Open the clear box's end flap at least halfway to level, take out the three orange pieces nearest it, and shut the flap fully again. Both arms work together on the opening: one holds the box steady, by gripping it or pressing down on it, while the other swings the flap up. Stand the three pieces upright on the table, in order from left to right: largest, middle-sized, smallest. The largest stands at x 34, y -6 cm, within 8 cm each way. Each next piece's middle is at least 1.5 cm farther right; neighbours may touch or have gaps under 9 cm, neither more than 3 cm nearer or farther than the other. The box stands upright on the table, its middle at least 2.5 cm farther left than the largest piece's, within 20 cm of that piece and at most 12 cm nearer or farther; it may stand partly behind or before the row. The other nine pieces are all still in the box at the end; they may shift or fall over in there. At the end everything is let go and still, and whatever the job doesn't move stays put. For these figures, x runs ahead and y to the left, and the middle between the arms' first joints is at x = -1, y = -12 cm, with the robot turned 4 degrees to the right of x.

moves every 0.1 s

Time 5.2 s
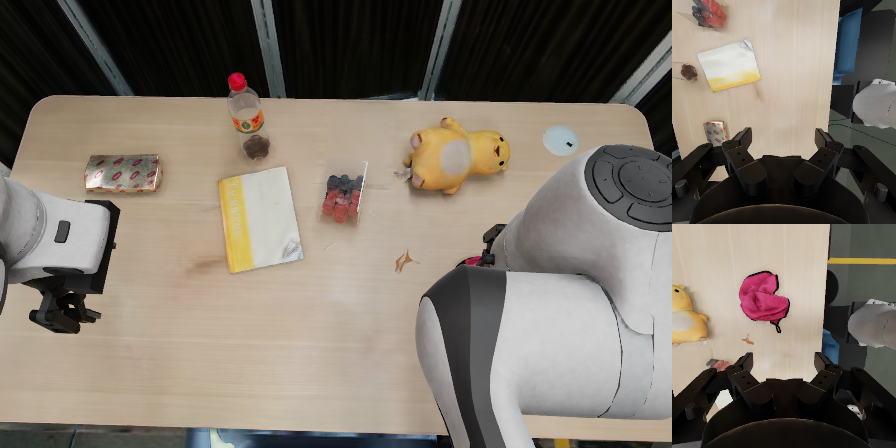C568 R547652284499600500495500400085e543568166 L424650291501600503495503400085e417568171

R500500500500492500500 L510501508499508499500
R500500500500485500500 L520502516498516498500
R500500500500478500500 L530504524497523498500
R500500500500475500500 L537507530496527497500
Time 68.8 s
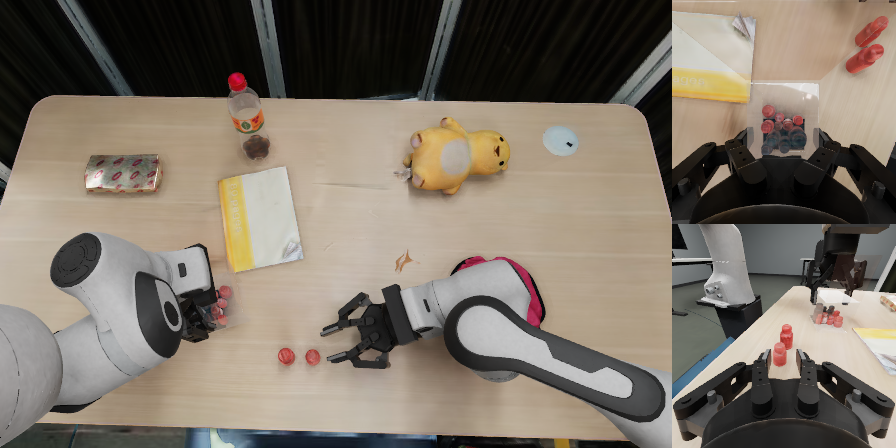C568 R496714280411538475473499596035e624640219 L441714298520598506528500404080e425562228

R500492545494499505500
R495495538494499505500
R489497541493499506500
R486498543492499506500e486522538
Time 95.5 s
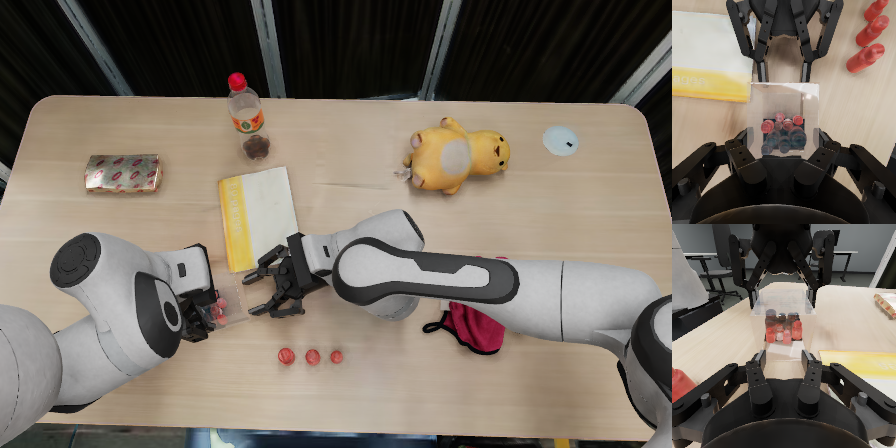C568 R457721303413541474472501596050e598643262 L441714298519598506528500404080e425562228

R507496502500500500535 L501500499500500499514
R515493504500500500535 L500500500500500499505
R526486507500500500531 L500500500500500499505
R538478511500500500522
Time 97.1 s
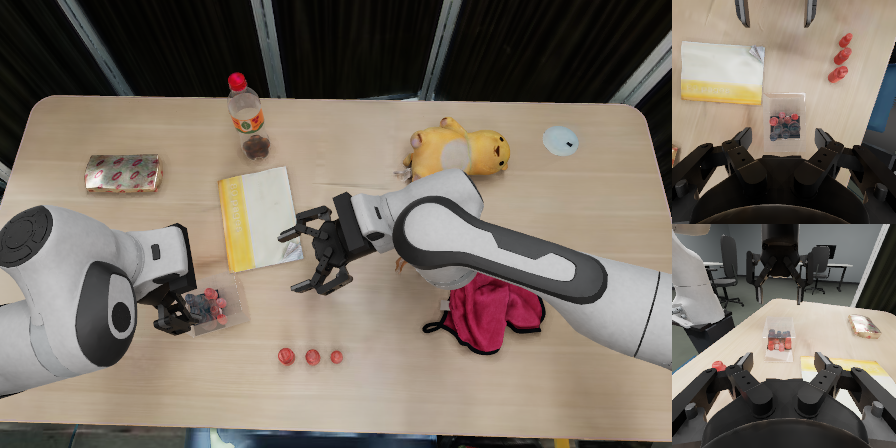C568 R476698311411537474472498596085e610634248 L440693298522597506526500403085e419560203

R511503492499500495500 L488484494499498502500
R510502495499500495500 L488485495499498502500
R506501497500500497500 L488486495499497502500
R502500499 L488486495499497502500
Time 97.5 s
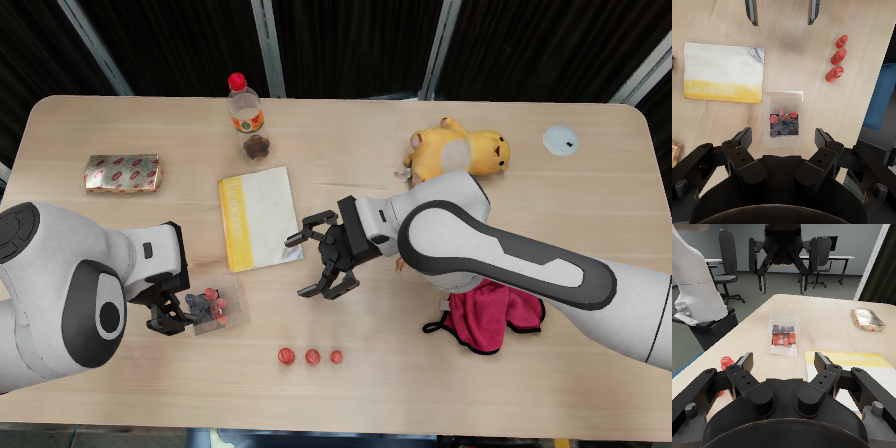C568 R479698309412541474472501596085e611631246 L439690297522597506526500403085e419560199

L488486496499497502500
R498499501 L488487496499498503500
R498499502 L489490496499498503500
R498500502 L491492497499498502500
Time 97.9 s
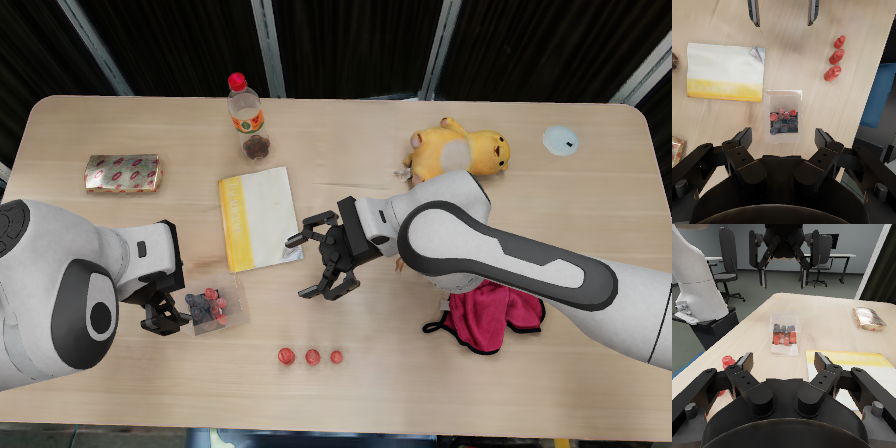C568 R479698308413541474472501596085e611630246 L438688297522597506526500403085e419561196

R498500502 L492494497499498502500
R498500502 L492495497499498502500
R498500502 L491496498499497502500
R498500502 L492496498500498502500
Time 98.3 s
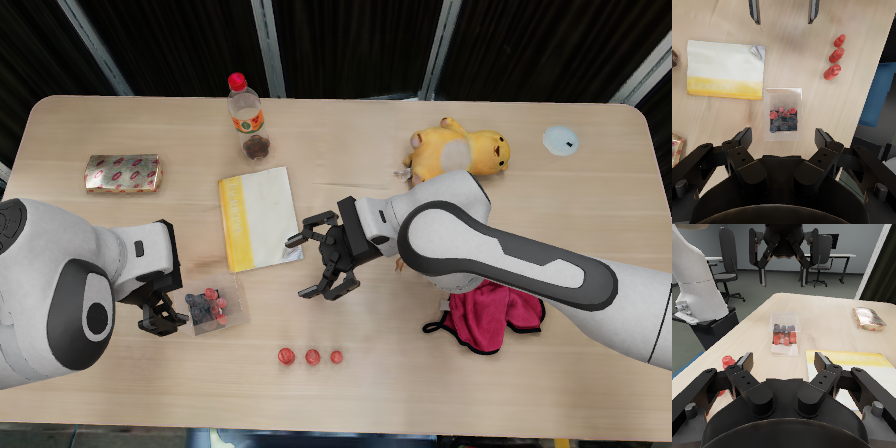C568 R479698308413541474472501596085e611630246 L437687297521598506527500404085e419561195

R498500502 L495497499
R498500502 L498498499
R498500502
R498500502
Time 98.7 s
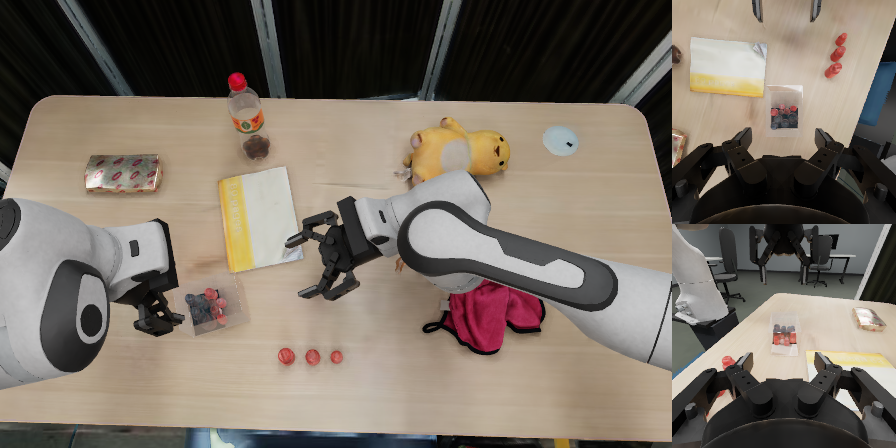C568 R479698308413541474472501596085e611630246 L436686296520598506528500404085e419561194

R498500502
R499500502
hold
hold
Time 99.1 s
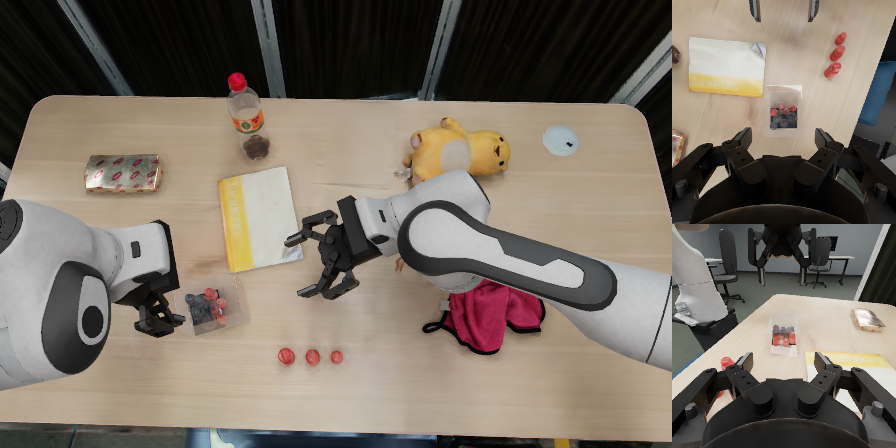C568 R479698309412540474472501596085e611631246 L436686296520598506527500404085e419561194

hold
hold
hold
hold
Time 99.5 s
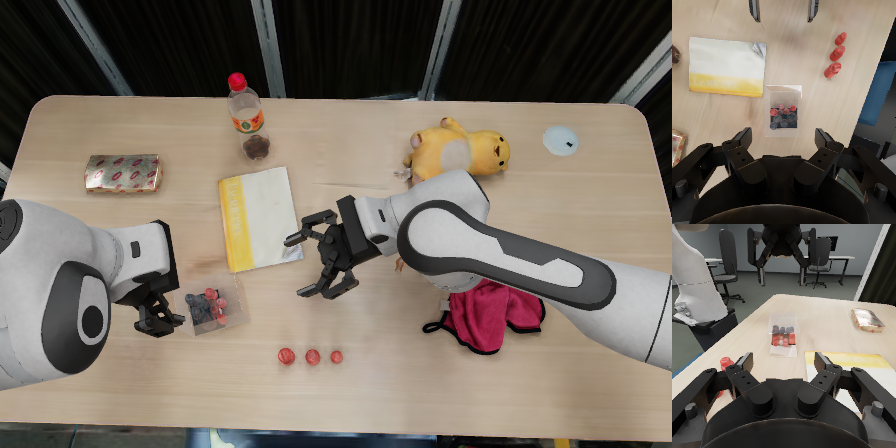C568 R479698309412540474472500596085e611631246 L436686296520598506527500404085e419561194

hold
hold
hold
hold
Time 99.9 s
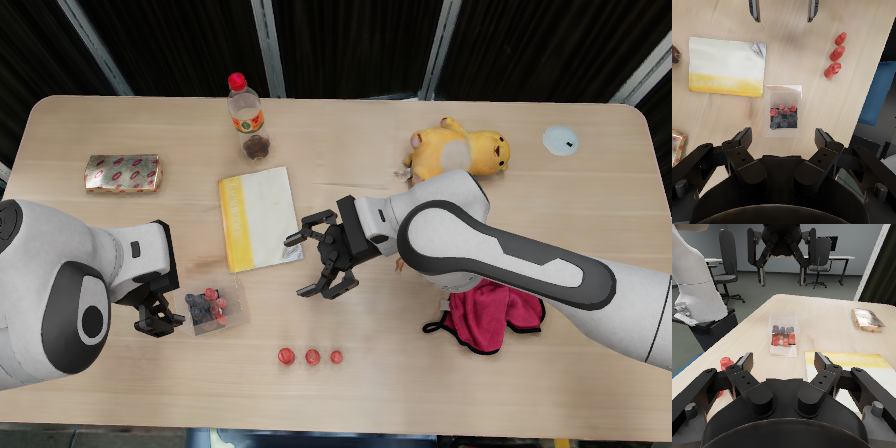C568 R479698309412540474472500596085e611631246 L436686296520598506527500404085e419561194

hold
hold
hold
hold
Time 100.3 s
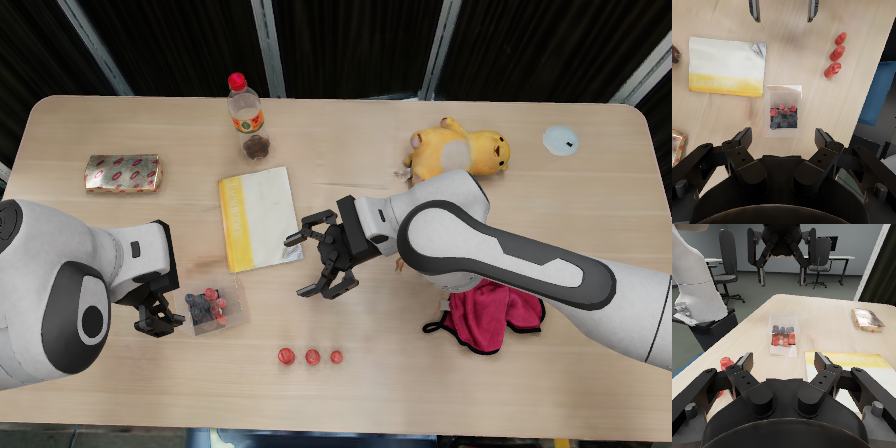C568 R479698309412540474472500596085e611631246 L436686296520598506527500404085e419561194

done
